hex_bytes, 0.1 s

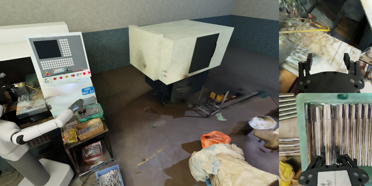R -707 1232 1217, -20 92 34, 86 0 50, 18. L -1362 845 1245, 41 58 70, 86 0 -50, 68. Camera 1383, 0 60 80, 100 0 0

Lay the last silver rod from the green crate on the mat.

809800833800800800C0A80080080080080080004B
